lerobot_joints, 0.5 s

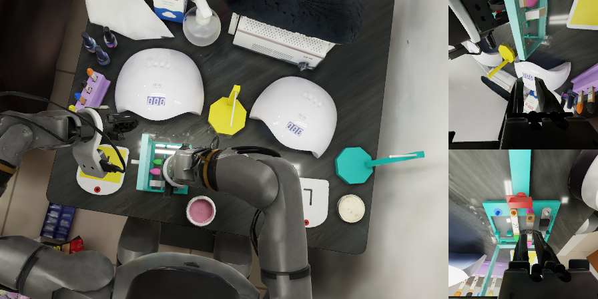R joints -109 -6 114 6 -82 -37 -5, 198 65 33, -2 21 -98, -100 -9 0, 11. L joints -44 87 -39 -5 44 -57 -17, 273 153 134, 34 -55 -76, 9 83 -55, 18. Camera 146 30 859, 15 -9 -99, 17 -98 11
{"right_j1.pos": -108.6, "right_j2.pos": -6.0, "right_j3.pos": 113.8, "right_j4.pos": 5.7, "right_j5.pos": -82.5, "right_j6.pos": -36.9, "right_j7.pos": -5.2, "right_grip.pos": 13, "left_j1.pos": -44.5, "left_j2.pos": 86.8, "left_j3.pos": -39.4, "left_j4.pos": -4.9, "left_j5.pos": 43.5, "left_j6.pos": -56.6, "left_j7.pos": -17.5, "left_grip.pos": 22}

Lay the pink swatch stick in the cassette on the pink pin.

{"right_j1.pos": -107.2, "right_j2.pos": -5.8, "right_j3.pos": 114.1, "right_j4.pos": 5.8, "right_j5.pos": -82.6, "right_j6.pos": -36.5, "right_j7.pos": -3.5, "right_grip.pos": 7, "left_j1.pos": -44.5, "left_j2.pos": 86.8, "left_j3.pos": -39.4, "left_j4.pos": -4.9, "left_j5.pos": 43.5, "left_j6.pos": -56.6, "left_j7.pos": -17.5, "left_grip.pos": 23}
